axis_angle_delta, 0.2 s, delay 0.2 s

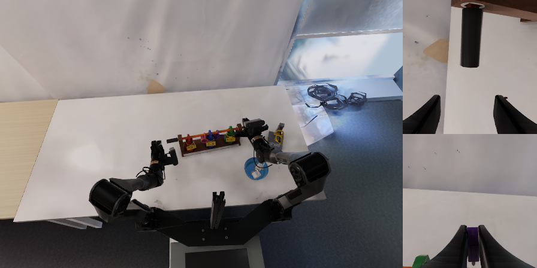R 384 -191 186, 95 18 -24, 18 -98 0, 10. L 298 230 137, 90 0 -43, -43 -8 -90, 50. Camera -183 39 1031, 52 -1 -86, -6 -100 -3

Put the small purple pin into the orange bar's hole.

right position: -0.1 -0.1 -0.3; rotation: -0.08 1.00 0.06 0.4; gripper: 0.0
left position: 0.0 0.0 0.0; rotation: 0.10 -0.68 -0.73 0.1; gripper: 5.0
